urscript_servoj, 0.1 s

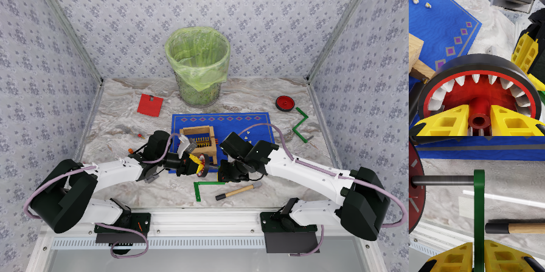R joints 50 75 49 -46 -16 52, 139 -68 108, -1 40 -92, 0 -92 -40, 8. L joints -35 80 27 17 48 -9, 190 21 115, 1 -91 -40, -78 -26 56, 17. Camera -112 -2 853, 50 0 -87, 0 -100 -1
servoj([0.8693, 1.3083, 0.8577, -0.8044, -0.2764, 0.9115]) # right
rq_move(234) # right
servoj([-0.6162, 1.3996, 0.4683, 0.2946, 0.8414, -0.1611]) # left
rq_move(209) # left

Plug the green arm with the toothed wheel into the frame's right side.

rq_move(255) # right
servoj([-0.6260, 1.4302, 0.4749, 0.3273, 0.8421, -0.1640]) # left
rq_move(255) # left
